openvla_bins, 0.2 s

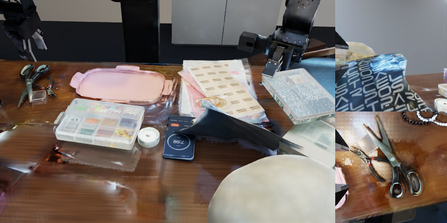R -380 -172 945, 7 63 78, 32 -75 58, 50. L 246 -83 800, -50 57 -65, 0 75 66, 23. Camera 613, 0 -77 -64

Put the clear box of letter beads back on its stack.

128 128 128 128 128 128 120 142 150 107 128 123 126 0
